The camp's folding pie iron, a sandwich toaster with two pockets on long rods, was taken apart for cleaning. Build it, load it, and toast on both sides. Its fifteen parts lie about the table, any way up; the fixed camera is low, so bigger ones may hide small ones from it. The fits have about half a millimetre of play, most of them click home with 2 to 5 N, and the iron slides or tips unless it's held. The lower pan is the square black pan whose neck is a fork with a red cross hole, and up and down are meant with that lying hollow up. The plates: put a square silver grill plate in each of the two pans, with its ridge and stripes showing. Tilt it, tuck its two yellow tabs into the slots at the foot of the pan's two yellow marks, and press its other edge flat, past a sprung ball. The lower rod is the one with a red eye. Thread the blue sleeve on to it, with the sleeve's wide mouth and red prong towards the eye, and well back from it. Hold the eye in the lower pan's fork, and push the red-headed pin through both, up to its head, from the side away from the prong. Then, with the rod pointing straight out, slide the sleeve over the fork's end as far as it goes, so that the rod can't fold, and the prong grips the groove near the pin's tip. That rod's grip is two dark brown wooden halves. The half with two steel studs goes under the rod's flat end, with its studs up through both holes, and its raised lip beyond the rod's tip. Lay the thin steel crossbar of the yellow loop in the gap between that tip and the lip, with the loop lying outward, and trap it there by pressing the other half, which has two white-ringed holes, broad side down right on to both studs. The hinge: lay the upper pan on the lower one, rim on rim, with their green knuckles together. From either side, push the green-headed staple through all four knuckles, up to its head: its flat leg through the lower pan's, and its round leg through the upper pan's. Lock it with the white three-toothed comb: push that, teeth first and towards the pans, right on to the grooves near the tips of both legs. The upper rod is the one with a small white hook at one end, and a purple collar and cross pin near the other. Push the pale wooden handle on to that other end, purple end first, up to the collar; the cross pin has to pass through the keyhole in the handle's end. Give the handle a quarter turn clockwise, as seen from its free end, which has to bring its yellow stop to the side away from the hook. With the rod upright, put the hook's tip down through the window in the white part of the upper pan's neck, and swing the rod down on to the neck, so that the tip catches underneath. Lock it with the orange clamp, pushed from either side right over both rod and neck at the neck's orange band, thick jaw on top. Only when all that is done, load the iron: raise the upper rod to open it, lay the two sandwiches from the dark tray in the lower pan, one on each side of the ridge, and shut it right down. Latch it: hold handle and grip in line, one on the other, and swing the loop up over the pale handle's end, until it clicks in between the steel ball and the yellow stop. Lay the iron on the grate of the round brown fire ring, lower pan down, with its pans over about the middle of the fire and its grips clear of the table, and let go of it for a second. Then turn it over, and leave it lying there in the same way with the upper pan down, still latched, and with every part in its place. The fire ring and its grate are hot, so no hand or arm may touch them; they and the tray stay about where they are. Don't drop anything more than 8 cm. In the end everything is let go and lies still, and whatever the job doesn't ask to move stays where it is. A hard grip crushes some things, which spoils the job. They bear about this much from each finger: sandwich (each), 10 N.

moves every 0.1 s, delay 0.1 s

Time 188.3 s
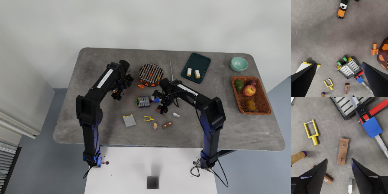C561 R531736358483598491547516587046 L474717379510599508551488585086

R507502498504507492500 L502498501
R506503499504505494500 L501498501
R505505500504505494500
R504504501505505494500
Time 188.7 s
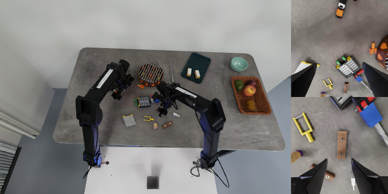C561 R534737356493600495554508583046 L474717379511599509551486585086

R504504501505505494500
R502501501504503496500
R501499503503502499500
R500498503
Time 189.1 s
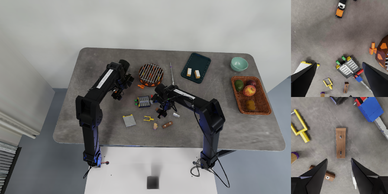C561 R535739356499600498558502581046 L474717379511599509551486585086

R500498503
R500498503
R500498503
R501498502
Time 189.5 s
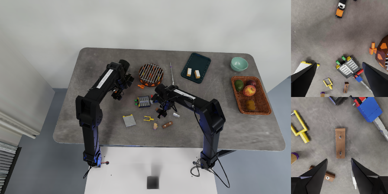C561 R535739356498600499559502581046 L474717379511599509551486585086

R500499502
R500500501
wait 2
R501506500499499499500
R501511500
R502513500
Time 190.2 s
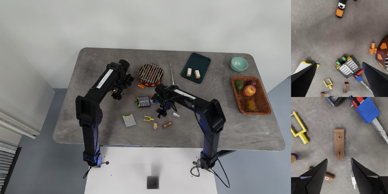C561 R535739356499600500559501581046 L474717379511599509551486585086

R502511500
R501509500
R501509500
R500509500
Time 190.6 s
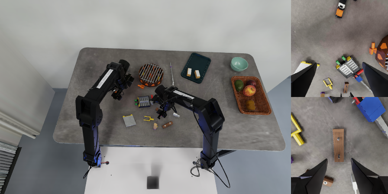C561 R535743356499600500559501581046 L474717379511599509551486585086

R500509500
R500507500
R501505499499499500460
R501503499499499500460
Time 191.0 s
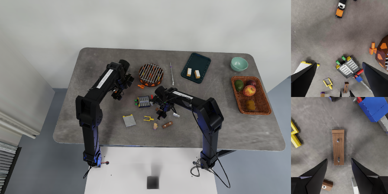C561 R535745357499600500559501581040 L474717379511599509551486585086

R500502499499499500467
R500502499499499499482
R500502499499499499482
R500501499499499500482
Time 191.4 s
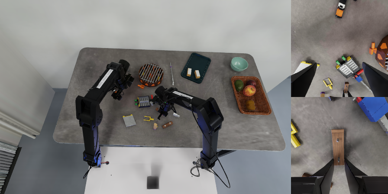C561 R536745357499600500559501581019 L474717379511599509551486585086

hold
hold
hold
hold
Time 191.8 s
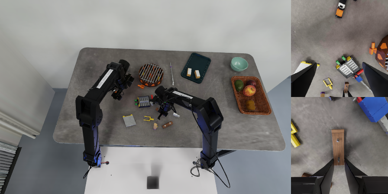C561 R536745357499600499558501581019 L474717379511599509551486585086

R501493501500503500490 L514506503500494496463
R502485503500506500490 L528511507499489492463
R503483504500506500490 L529512507499489491475
R504484506501510500490 L530515506498487491494
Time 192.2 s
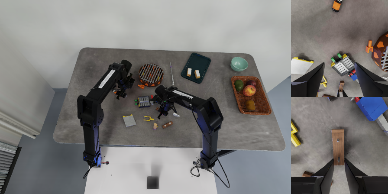C561 R536743357500600498561501579019 L481719381517598510543483589051

R506485508501514500490 L532515506497485490500
R505487508501514501490 L529514504497488491500
R506489508501515501490 L530514502496488491500
R507489509501517500490 L533514503496486490500
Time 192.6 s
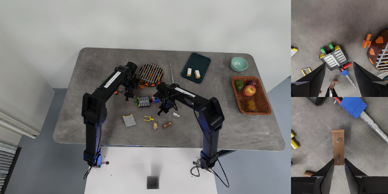C561 R538740359500600499571501570019 L490723382525596511529481594050

R505490509501515500490 L530514501495488492500
R506491509501516501490 L531514500494488491500
R508492509500518500490 L533514500493487490500
R507493508500515500490 L530512500495489491500
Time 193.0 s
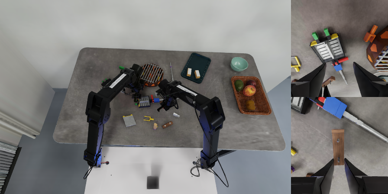C561 R540738362500600499582501557019 L501727383534594511513484598050

R507493508501516500490 L531514497493489491500
R508493509500517500490 L533516496492488491500
R506493509501515500490 L530516496492490492500
R507495509501516500490 L530517495492491493500
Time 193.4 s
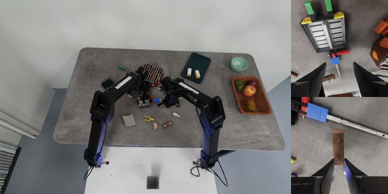C561 R543736365500600499592501540019 L513732382543590509499490600050

R508495509501518500490 L531520495492490493500
R508496508501516500490 L526519496493492494500
R509496509501517500490 L515511496496495496500
R511496511500520500490 L504506499498497498500
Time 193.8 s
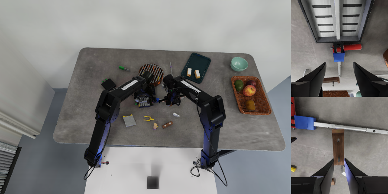C561 R546736368500600499598500520019 L523737381549587507489498599050

R512496512500523500490 L501504499
R512497512501524500490 L501502499
R513497511501524500490 L500502499
R512497512501523500490 L500502499
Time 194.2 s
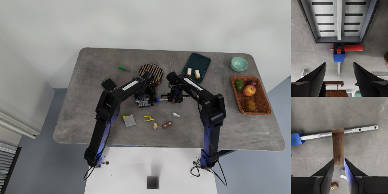C561 R550735372500600499600500496019 L523738381549587508488498599050

R513497512501523500490 L500502499
R514497511501524500490
R514497511500524500490
R514496511500524500490
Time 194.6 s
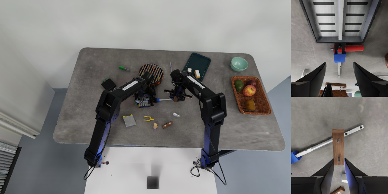C561 R555735376499600499595501469019 L523738381549587507487499599050

R514497510500523499490
R515497509501523499490
R515498509501524499490
R516498510501524499490
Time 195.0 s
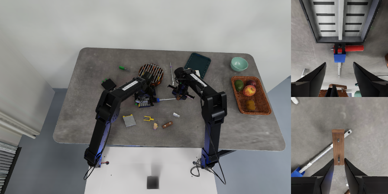C561 R560735379499600499583500444019 L523738381549587507487499599050

R516499510500524499490
R517500510500524499490
R517501509500524499490
R517502509501524499490
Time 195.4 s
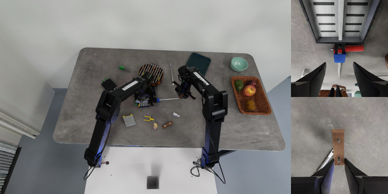C561 R565736383499600499564500424019 L523738381549587507487499599050

R516504509501523499490
R517505509501523499490
R517506509501523499490
R515505508501521499490
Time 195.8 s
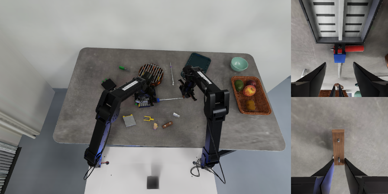C561 R572739385500600499538499407019 L523738381549587507487499599050

R511503506501516499490
R508504505501512499490
R507504504501509499490
R507505503501507499490
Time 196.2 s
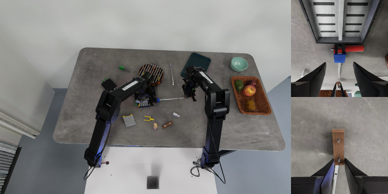C561 R574741387500600499524499403019 L523738381549587507487499599050

R506505502500507499490
R506506502500507499490
R506505502500507499490
R506503502501506499490
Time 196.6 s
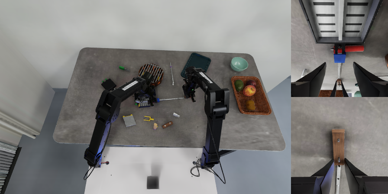C561 R576744387499600499517499401019 L523738381549587507487499599050

R504501501501503499490
R503499501
R502498501
R502498500
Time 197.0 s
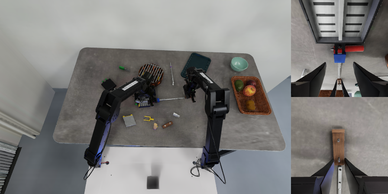C561 R576745388499600500514500401019 L523738381549587507487499599050

R502498500
R503498500
R503498500
R502498500
R502498500
R501498500
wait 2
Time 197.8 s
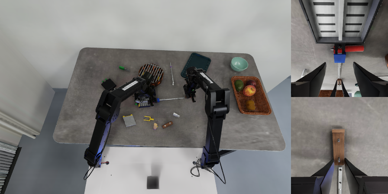C561 R577745388500600500514500401019 L523738381549587507487499599050

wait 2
L504505501
L507509501500501501500
L508510501
L508507500
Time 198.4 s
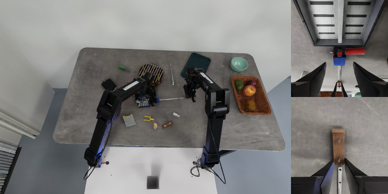C561 R577745388500600500514500401019 L524741381549587506487500599050

L507505502
L506505502
L504503501
L504503501
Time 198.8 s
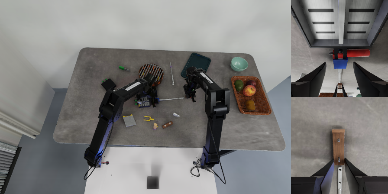C561 R577745388500600500514500401019 L526743381549587506488500599050

L504505502
L504505501
L502502501500500500460
L502499501500500500460
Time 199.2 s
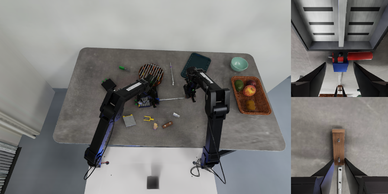C561 R577745388500600500514500401019 L527745381549587506488500599044

L501500501500500500462
L500500500500500501477
L501500500500500501477
L501500500500500500477
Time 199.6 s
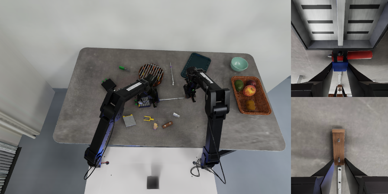C561 R577745388500600500514500401019 L527745381549587506488500599024

hold
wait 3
L500497500501500498490
L500495500501500496490
L499492500501500495490
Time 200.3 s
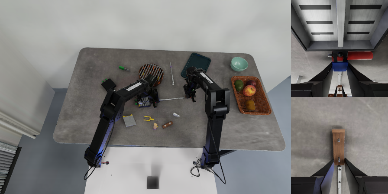C561 R577745388500600500514500401019 L527745381550587506488500599024

L499491500500500494490
L499490500500501494490
L499489500501501493490
L499490501501500495490
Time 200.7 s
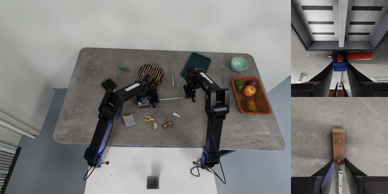C561 R577745388500600500514500401019 L527744380555583506488501599024

L500491502501500497490
L501492502
L500493502
L500493502
L501493502
L501494502
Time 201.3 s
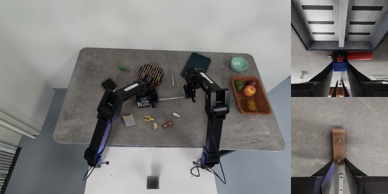C561 R577745388500600500514500401019 L527743381556582506488501599024

L501495501
L500497500
hold
hold
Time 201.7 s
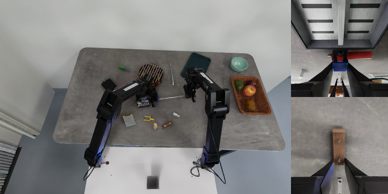C561 R577745388500600500514500401019 L527742381557582507488500599024

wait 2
R494501499499501500490
R488502497
R483502497499501501490
R480503497
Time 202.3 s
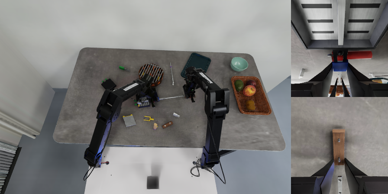C561 R574744387500600500513500401019 L527742381557582507488500599024

R481503497
R481503497
R481502497
R481502497
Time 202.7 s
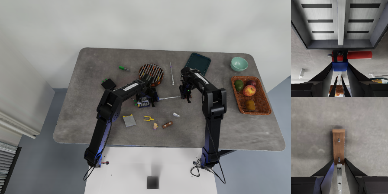C561 R568745386500600500512500401019 L527742381557582507488500599024

R487502498
R489501498499500499490
R490499499499500498490
R490499498500500497490
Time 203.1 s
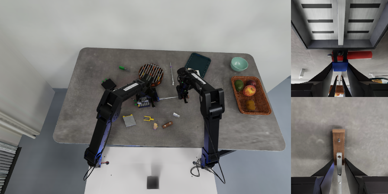C561 R564744386501600500512500401019 L527742381557582507488500599024

R490495497500500493490
R490492497501501490490
R493494498501500492490
R496499499500500497490 L499502500
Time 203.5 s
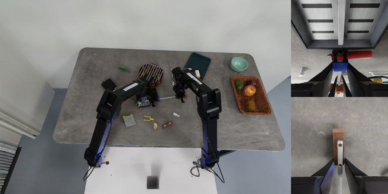C561 R560742385509600501513500401019 L527741381558581507488500599024

L498503500
R500502500 L500502500
R500502499
R500502499
hold
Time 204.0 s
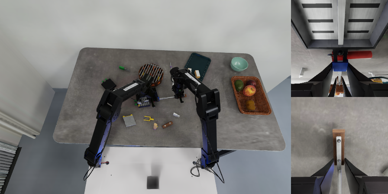C561 R559741385511599501513500401019 L527741381557582507488500599024

hold
hold
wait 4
R500501500499500501490
R499501500499500502490
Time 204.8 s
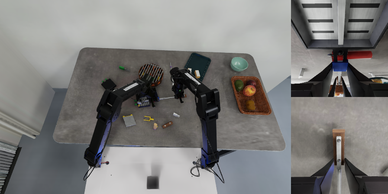C561 R559742385511599501513499401019 L527742381557582507488500599024

hold
hold
R500498500
R500497501
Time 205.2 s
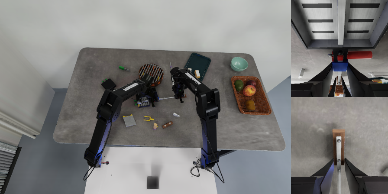C561 R559742385509600500512499401019 L527742381557582507488500599024

R500496500
R500495500
R500495500
R500495500
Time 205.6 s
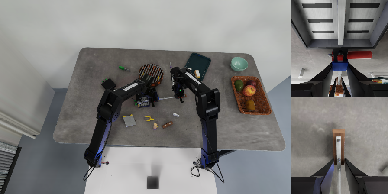C561 R559741385509600500512499401019 L527742381557582507488500599024

R500495500
R500494500
R500495501
R501497501
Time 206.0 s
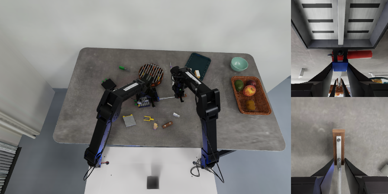C561 R559740385510600499512498401019 L527742381557582507488500599024

R500497501
R500497501
R500498501
R500498501
R500498501
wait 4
R500502500500500501490 L499502499500500501490
R501505501500500502490 L499503499500500503490
R501508501499500503490 L499505499500500504490
R501510501499500504490 L499506499499500505490
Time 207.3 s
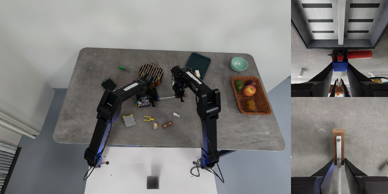C561 R559740385508600500512499401019 L527742381557582507488500599024

R500511500499500504490 L499507499499500505490
R499512499499500504490 L499507499499500505490
R499510500499500503490 L498506499499500505490
R499510501499500504490 L498505500500500505490
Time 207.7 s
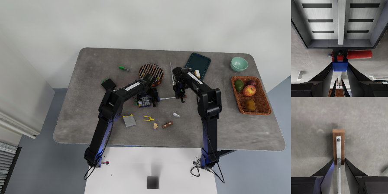C561 R560742385504600499512499401019 L528743382553584506488500599024

R499511500499500504490 L498506499500500505490
R499510499499500503490 L498506499500500504490
R499506499 L498505499
R499504500 L498503499
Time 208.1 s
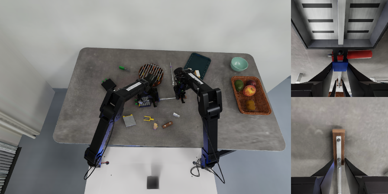C561 R560744385500600498512498401019 L528744381550586506488500599024

R499504500 L498503500
R500504500 L498503500
R499504500 L498503500
R500503499 L498502499
L499502499
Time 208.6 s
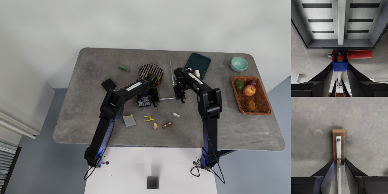C561 R560745386499600498512498401019 L528744382550587506488500599024

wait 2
R500501500500500500514 L500500500500500500514
R500500501
R500500501500500500514 L500499500500500500513
R500500500500500500505 L502498501
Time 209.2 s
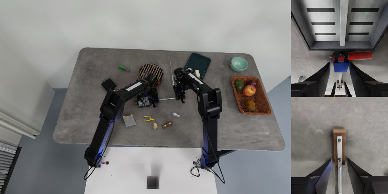C561 R560745386499600499512499401031 L527745381548588506488500599035

L503498501
L504497501
L504497501
L503498501
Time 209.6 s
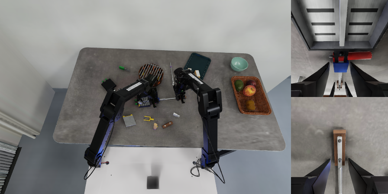C561 R560745386499600499512499401034 L527745381547588506488499599037

L502499501
hold
L495491500
L489483500501501500500
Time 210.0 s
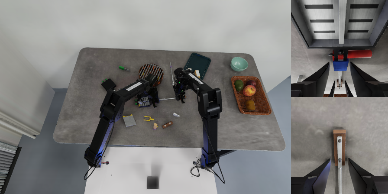C561 R560745386499600499512499401034 L527744381549587506488499599037

L480476501503503501500
L476473502505505501500
R497491499 L469476502508509502500
R494481498499501500500 L466478502510511503500
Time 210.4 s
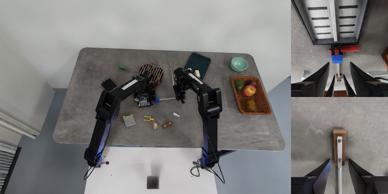C561 R560745386499600499512499401034 L521737382548587508492495600037

R494482497 L473483503508510503500
R488479493499503499500 L473484503509511504500
R482475489499504499500 L468484501511513505500
R483477490500504499500 L472485501510510504500
